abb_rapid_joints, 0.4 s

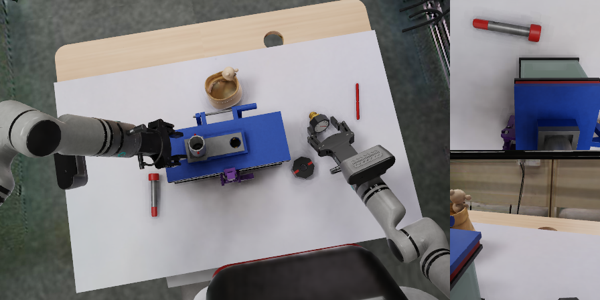R joints -8 115 -127 -44 19 -29 3, 336 -228 29, 83 21 -52, 25 -97 0, 55. L joints -38 -84 125 82 -88 -63 -123, 321 99 185, 2 -50 -87, 100 2 1, 40. Camera 155 35 984, 18 -3 -98, -17 -98 0
T_ROB_R: MoveAbsJ [-7.6,114.8,-126.5,-44.2,19.1,-29.2,3.1], vmax, fine, tool0;
T_ROB_R: g_MoveTo 55.2;
T_ROB_L: MoveAbsJ [-38.0,-83.8,125.2,81.8,-87.6,-62.6,-123.4], vmax, fine, tool0;
T_ROB_L: g_MoveTo 39.6;

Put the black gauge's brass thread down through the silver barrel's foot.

T_ROB_R: MoveAbsJ [-6.7,115.2,-126.4,-43.5,19.3,-29.1,3.6], vmax, fine, tool0;
T_ROB_R: g_MoveTo 0.0;
T_ROB_L: g_MoveTo 38.8;
